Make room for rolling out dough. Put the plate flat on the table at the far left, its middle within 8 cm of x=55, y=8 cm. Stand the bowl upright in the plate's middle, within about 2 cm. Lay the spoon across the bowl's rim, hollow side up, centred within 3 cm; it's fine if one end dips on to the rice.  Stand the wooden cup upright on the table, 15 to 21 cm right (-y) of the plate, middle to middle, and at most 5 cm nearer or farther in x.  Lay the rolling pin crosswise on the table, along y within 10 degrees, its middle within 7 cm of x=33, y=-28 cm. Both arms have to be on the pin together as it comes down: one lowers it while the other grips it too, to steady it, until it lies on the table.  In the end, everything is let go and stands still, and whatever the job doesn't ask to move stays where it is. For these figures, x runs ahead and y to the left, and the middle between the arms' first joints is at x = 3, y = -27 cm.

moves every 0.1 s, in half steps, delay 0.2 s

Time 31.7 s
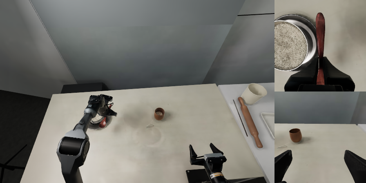C551 R581686317491527596600503508100 L448705372499598520597506477008

L414504533502478498493
L451510514498488500493
L475512502496492499493
L493514495494496499493
L495512493494498499493
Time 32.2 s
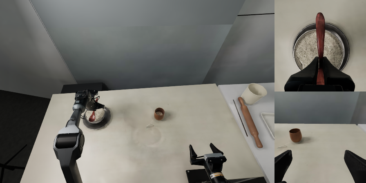C551 R581686317491527596600503508100 L430703381496597525600506493008

L495512493494498499493
L495512493494498499493
L497512493494498499493
L497512493494498499493
L497512493494498499493
L497514491494498499493
L495514491494498499493
L497512493
L497510493
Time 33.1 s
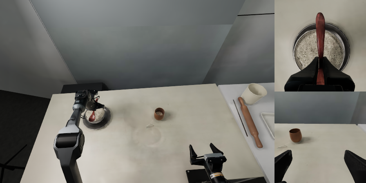C551 R581686317491527596600503508100 L430703381496597525600506493008

L497510493
L497510493
L497508493
L497510493
L497510493
L497508493
L497508493
L497508493
L497508493
L497510493
L499508496
L499508496
L496506497
L498506498
L498504498
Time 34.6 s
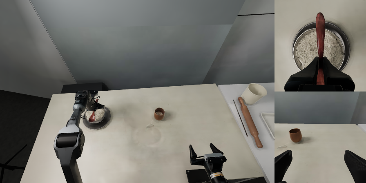C551 R581686317491527596600503508100 L430704381496597523600506493008

L498504498
L498504498
L494516501496498499493
L489530504494496499493
L485542508492496499493
L483546507492496499493
L487538506494496499493
L491530505
L495524505
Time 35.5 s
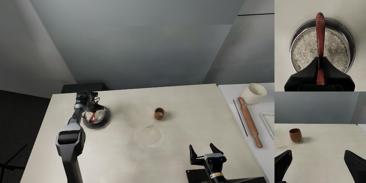C551 R581686317491527596600503508100 L428711382496598519600505494008

L495520505500498500493
L495518505
L495518505
L495518505500498500514
L495516505500498500507
L495516505
L495506505
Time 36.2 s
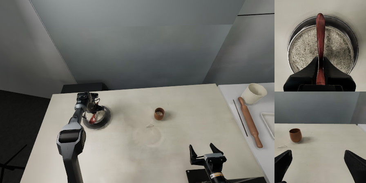C551 R581686317491527596600503508100 L428714381496599517600505494013

L495502505
L495502505
L495502505
L495502505502498500513
L495502505502498500513
L497502506502498500508
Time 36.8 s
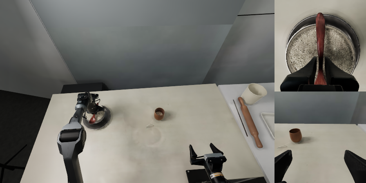C551 R581686317491527596600503508100 L428715381496599516600505494018

L497500506
L497500504
L497498504
L498478500506498499500
L497458493508498499500
L502434478512508502500
L506416464514516504500
R495504507486498498500 L515428444511538510510
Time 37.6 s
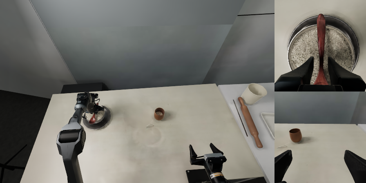C551 R581686317491527596600503508100 L427713381496598518600505494027

R487508516472494496500 L523446431506558515510
R474512534457488493500 L529468424503572519512
R461512550447484489500 L533478422503578521508
R440520581443478487500 L535480423505580521511
R424530607442474483500 L535480425507580521507
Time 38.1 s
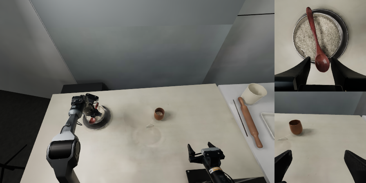C551 R579689320489545588599502511100 L430700368495597524593513464041

R413536626454474484500 L534478427506580523510
R410538631466476486500 L534480427508578524507
R408542633480478489500 L534480427510578524511
R406542633487480492500 L532482426512578524508
R408540629497482495500 L529482432514574525510
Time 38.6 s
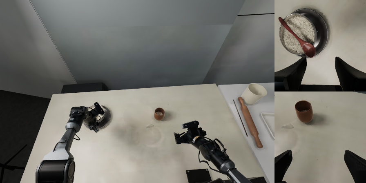C551 R564697341483576563596499527100 L436696352496596529558526423057

R411536623503484496500 L527484435514570525506
R427530600504488499500 L522488449513556520506
R441522578506490499500 L519490460510544516500
R466512545504494499500 L512496478507526509500
R482504523 L508498489503512505500
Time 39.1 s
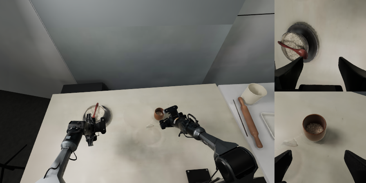C551 R548706365480579557593497537100 L441692339498592538512538408069

R492500509 L505502497
R495498505 L504502499
R495498503
R495500503
R495500503
R495500503
R495498503
R495498503
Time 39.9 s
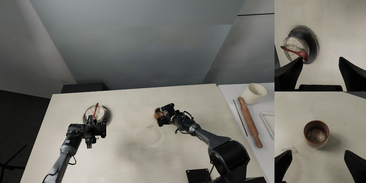C551 R545707369479579558592497538100 L442692337499592540504540409070

R495500503
R495500503
R495498503
R495498503
R495498503
R495498503
R495498503
R497498504
R497498504
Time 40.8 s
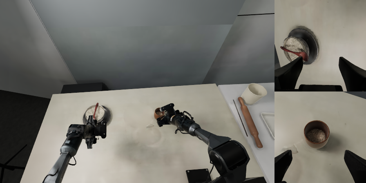C551 R545707369479579558592496538100 L442692337499591540504540409070

R497498504
R495498503
R495498503
R496498501
R498500502
hold
R490514515
R482526525
R474542538502496500500
R471548544
R473548544
R477544541
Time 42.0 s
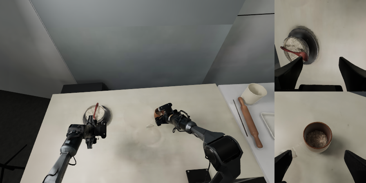C551 R543712373479579558592496539100 L442692337499591540504540409070

R479538539
R482536536
R482534534
R483534532
R488522522
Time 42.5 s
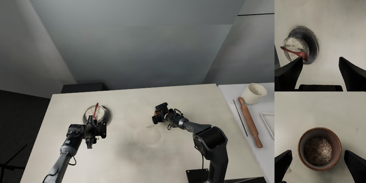C551 R539722381479579557592496540100 L442692337499591540504540409070

R492510513
R493500505502498500460
R493496503502498500460
R495496503502498500469
R495496503502498500483
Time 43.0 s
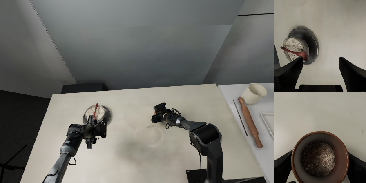C551 R538726383478579557592496540080 L442692337499591540504540409070

R495496503502498500482
R495496503502498500482
R491474503
R488450502
R455426501500492500490
R425406502500486500490
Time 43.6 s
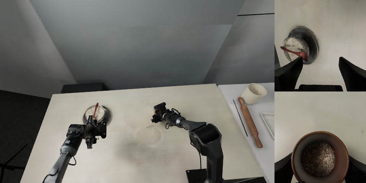C551 R538726383479579557592496540074 L442692337499591540504540409070

R379424499500476500490
R351452492500470500490
R338478488500470500490
R336496486498470500490
R338500488498474500490
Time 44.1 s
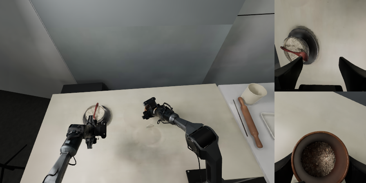C551 R517714384471579554585495552074 L442692337499591540504540409070

R338496488500474502490
R358502491502478502490
R374508492501482504490
R404518495500486502490
R426522496500490502490
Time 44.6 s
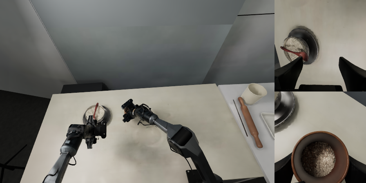C551 R483716381461579547573495568074 L442692337499591540504540409070

R460510498
R482498499
R494486501
R497480504
R495480503
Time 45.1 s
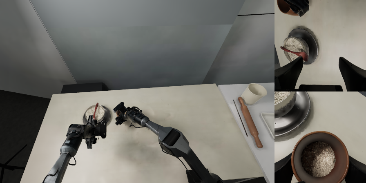C551 R472722380459580544569495572074 L442692337499591540504540409070

R498482502
R498482502
R498484502
R498484502
R498484502
R498484502
R498484502
R498484502
R498484502
R498484502
R498486502
R500486502
R500488502
R500490502
